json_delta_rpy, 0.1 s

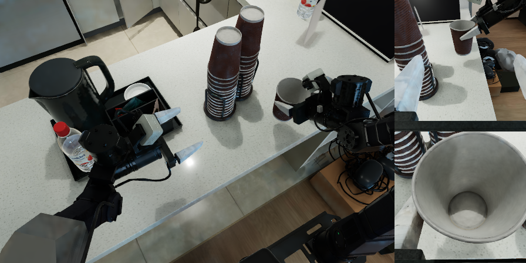R 351 -420 149, 86 1 -52, 1 -100 1, 81. L 344 -98 253, 3 -100 0, -100 -3 -7, 84. Camera 81 18 736, 44 -24 -87, -47 -88 0

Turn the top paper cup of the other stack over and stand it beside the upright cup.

{"right": {"position": {"x": 0.2, "y": -4.6, "z": -6.2}, "rotation": {"roll": 0.2, "pitch": 0.0, "yaw": -0.8}, "grip": 0.79}, "left": {"grip": 0.88}}
